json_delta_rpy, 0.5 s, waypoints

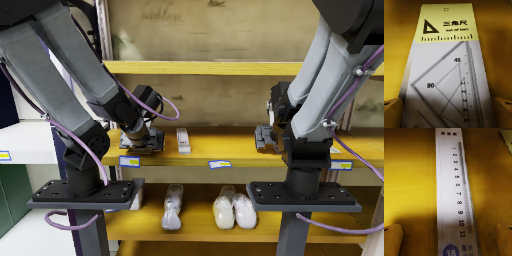R 252 -263 19, 76 -18 -62, -14 -98 11, 79. L 239 154 16, 78 4 -62, 1 -100 -5, 73. Camera -414 -8 282, 95 2 -31, 2 -100 0

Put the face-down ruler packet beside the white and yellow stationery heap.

{"right": {"position": {"x": 5.8, "y": 2.4, "z": -4.0}, "rotation": {"roll": 1.0, "pitch": -0.3, "yaw": -0.4}, "grip": 0.86}, "left": {"rotation": {"roll": -0.1, "pitch": -0.1, "yaw": 0.0}, "grip": 0.73}}
